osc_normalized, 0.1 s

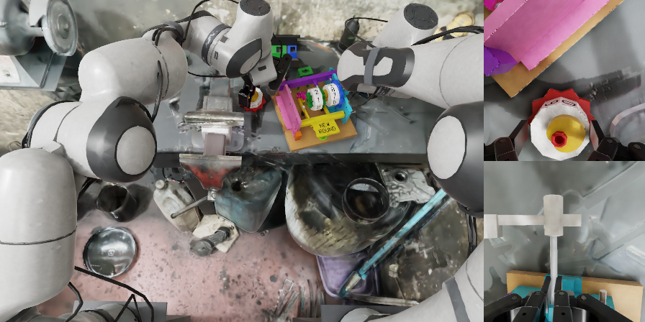R 667 -332 86, 20 3 -98, -94 -27 -20, 8. L 674 -31 27, 0 -1 -100, -91 41 0, 74. Camera 72 -2 922, 39 0 -92, 2 -100 1

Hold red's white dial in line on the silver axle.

[0.000, 0.000, 0.000, 0.000, 0.000, 0.000, 1.00, 0.000, 0.000, 0.000, 0.000, 0.000, 0.000, -0.57]
